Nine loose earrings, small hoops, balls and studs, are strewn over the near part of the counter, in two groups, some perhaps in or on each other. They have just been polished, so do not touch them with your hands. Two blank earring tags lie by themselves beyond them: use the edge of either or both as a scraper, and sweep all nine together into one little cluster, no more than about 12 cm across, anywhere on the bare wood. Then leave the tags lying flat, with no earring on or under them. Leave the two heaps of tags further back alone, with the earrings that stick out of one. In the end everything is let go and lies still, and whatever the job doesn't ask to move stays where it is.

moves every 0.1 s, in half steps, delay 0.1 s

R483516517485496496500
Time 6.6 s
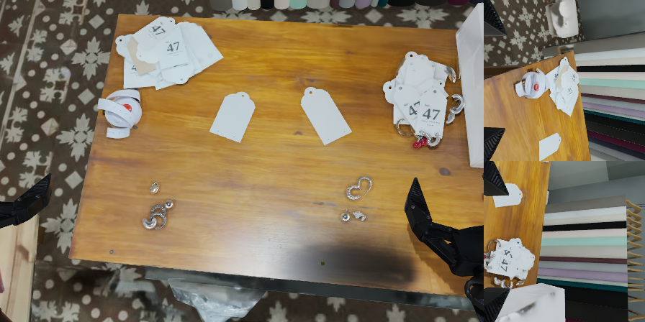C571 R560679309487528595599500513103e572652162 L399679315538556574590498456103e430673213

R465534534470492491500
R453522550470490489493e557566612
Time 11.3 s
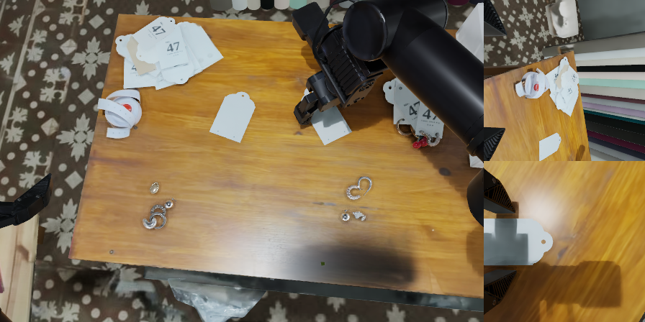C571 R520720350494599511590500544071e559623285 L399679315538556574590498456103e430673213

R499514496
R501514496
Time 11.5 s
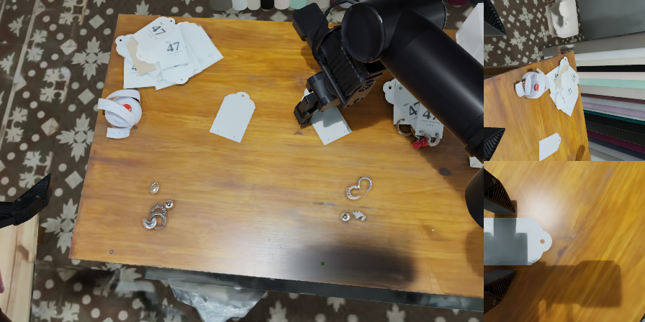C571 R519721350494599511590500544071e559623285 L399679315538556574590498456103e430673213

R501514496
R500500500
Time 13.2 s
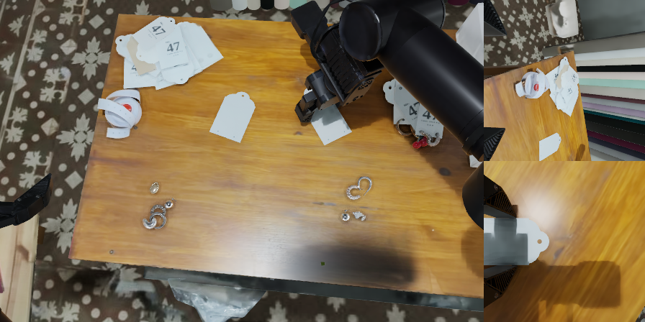C571 R519720351494599511590500544059e558623285 L399679315538556574590498456103e430673213

R501500496513502508488
R502494498529500514488
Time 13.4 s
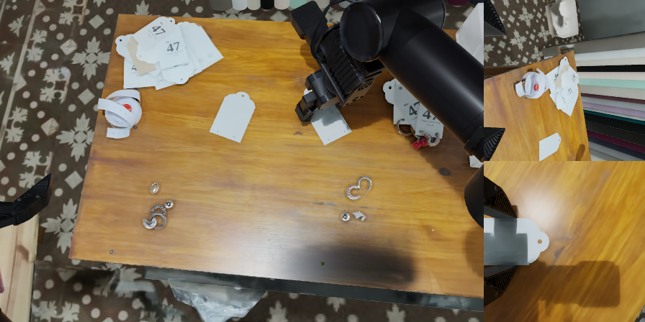C571 R518720351494599514590499545059e561624284 L399679315538556574590498456103e430673213

R507496493533500519488e641554447
R505498491533500519490e616544443
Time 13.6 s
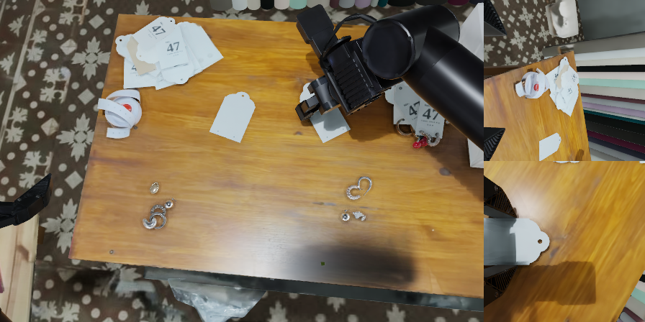C571 R518718352488596526590500544059e574629280 L399679315538556574590498456103e430673213

R504494487533500517490
R504488487533500517490
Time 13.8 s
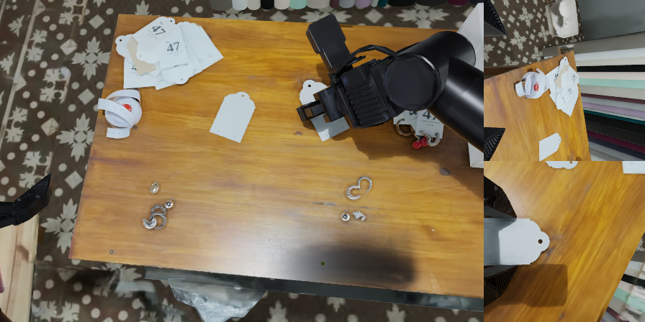C571 R518717352482591538590500544059e585633275 L399679315538556574590498456103e430673213

R516452473531492517490
R526418459529484518490
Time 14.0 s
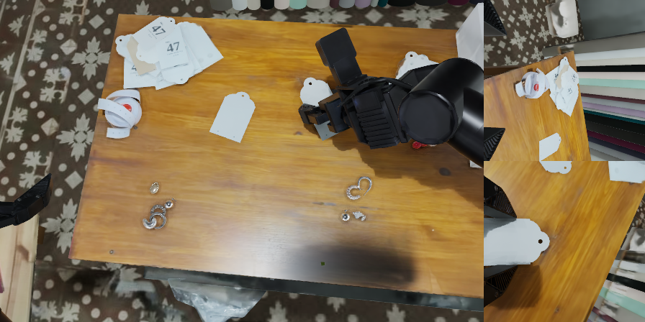C571 R518714351476584548589500545059e594636268 L399679315538556574590498456103e430673213

R522438476518490509490
R510480488504496501490
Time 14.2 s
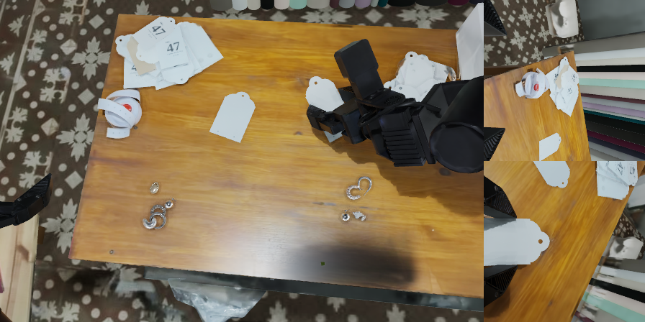C571 R521706348469578554587500549059e602634263 L399679315538556574590498456103e430673213

R499500496
hold
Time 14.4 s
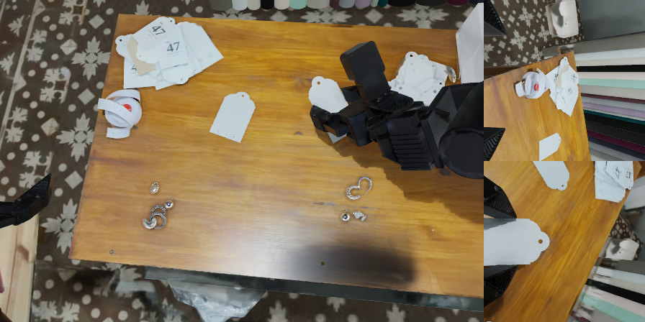C571 R521705347468577555586500550059e604634261 L399679315538556574590498456103e430673213

hold
hold
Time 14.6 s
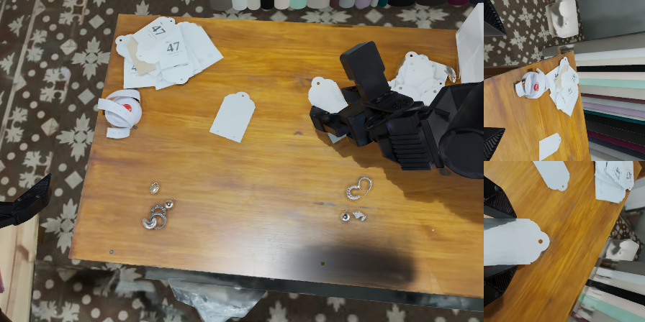C571 R521705347468577555586500551059e605634261 L399679315538556574590498456103e430673213

R511494480505488507490
R518490461513476516490
R530496447513474518490
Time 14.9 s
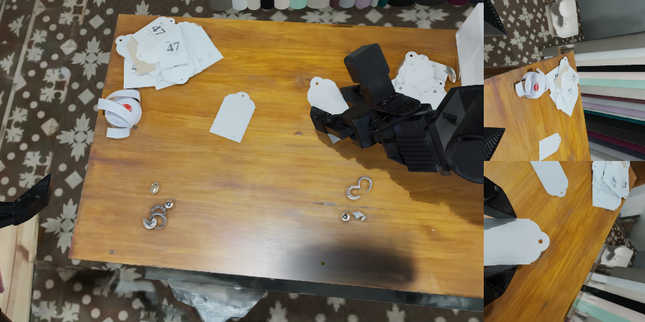C571 R521703346461574555583502556059e608633258 L399679315538556574590498456103e430673213

R527500439511472516490
R525498441511472516490
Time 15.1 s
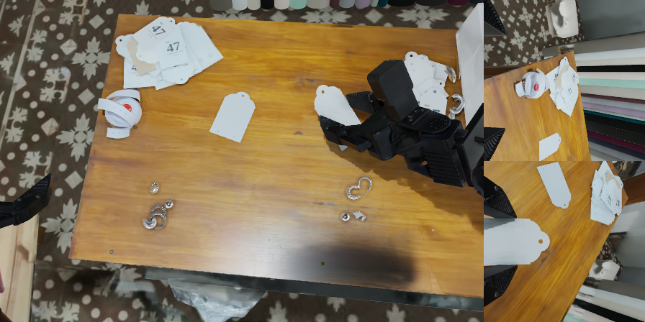C571 R524702341450568554576504565059e615631251 L399679315538556574590498456103e430673213

R527498443511472516490
R527500443511474516490
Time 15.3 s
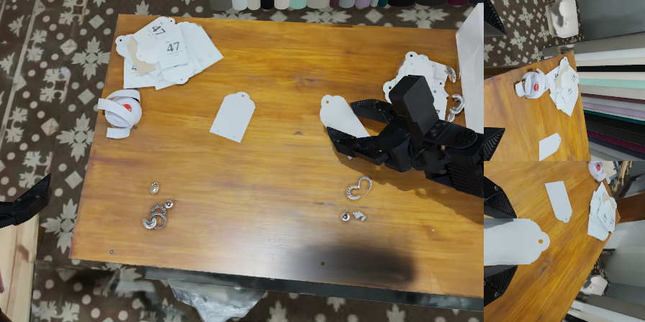C571 R525700335440561552568505573059e619628245 L399679315538556574590498456103e430673213

R528498445511474516490
R528500447511474516490
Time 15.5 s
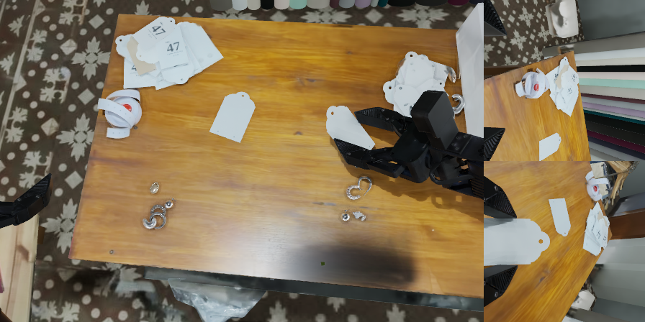C571 R527699330431555548560506580059e622627240 L399679315538556574590498456103e430673213

R530500448511474516490
R530500447511472516490
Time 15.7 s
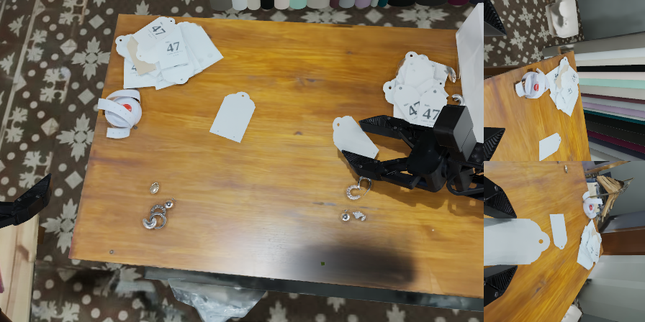C571 R529697325423548542551505586059e624626237 L399679315538556574590498456103e430673213

R530500448511472516490
R527504455511474516490
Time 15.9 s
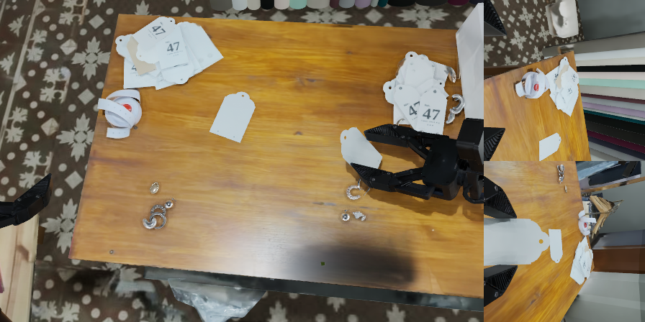C571 R531696319416541535540504591059e625626235 L399679315538556574590498456103e430673213

R522508460511474516490e485538492
R513526467508482513490e479546495
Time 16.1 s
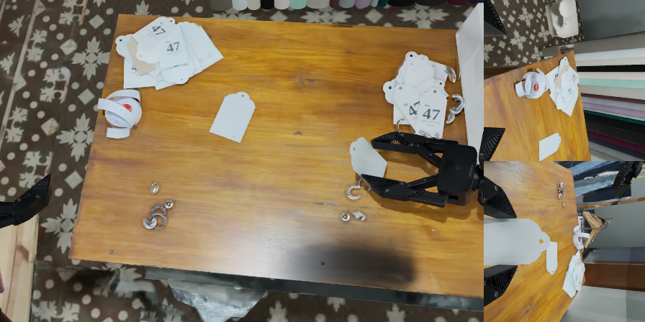C571 R534696315410534528530502595059e624629234 L399679315538556574590498456103e430673213

R509542478506492509490
R498542486
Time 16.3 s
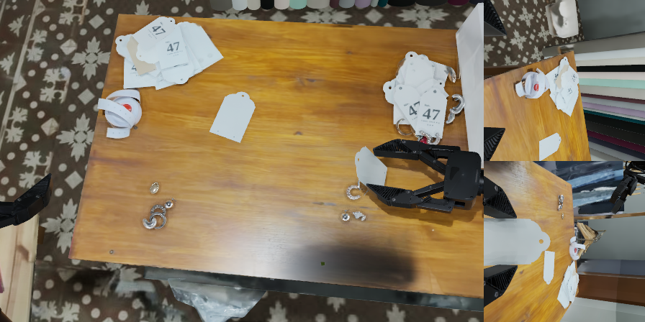C571 R535699312407529524525500597059e622633234 L399679315538556574590498456103e430673213

R491534497
R480518501500496500490
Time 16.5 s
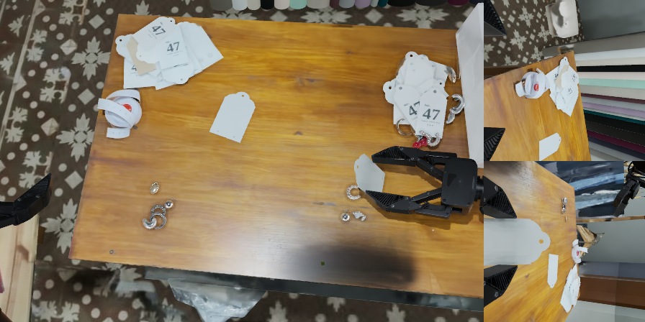C571 R535703311407529523524500597059e620636234 L399679315538556574590498456103e430673213

R470510501500492500490
R448502506500486500490
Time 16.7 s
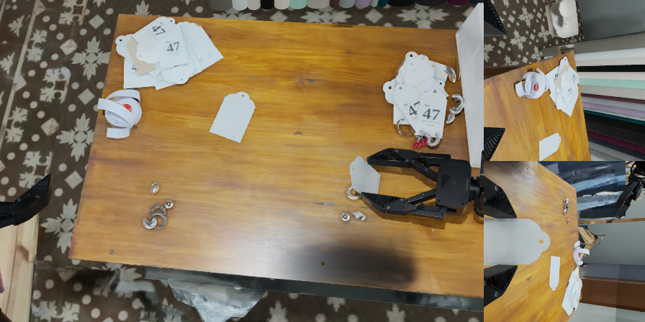C571 R533704311407529521522500598059e618638236 L399679315538556574590498456103e430673213

R434500507500480500490
R424496504500478502490
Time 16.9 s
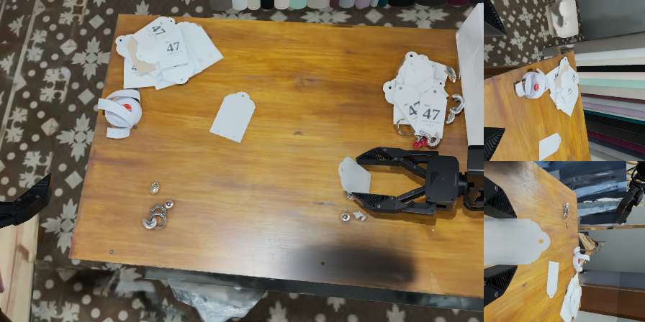C571 R527705311406529515516500599059e616640239 L399679315538556574590498456103e430673213

R426498504500480502490
R425498502500484500490
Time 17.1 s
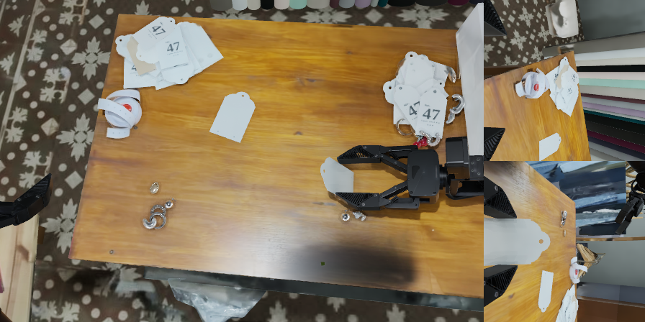C571 R520705311404529508508501600059e612643243 L399679315538556574590498456103e430673213

R425498502500486500490
R425498498500486500490e459526523
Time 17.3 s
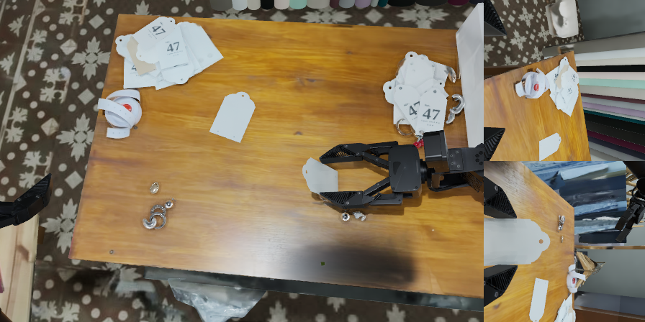C571 R513705311404529503503501600059e608645246 L399679315538556574590498456103e430673213

R424498496502488502490e458526519
R425496498500494502490
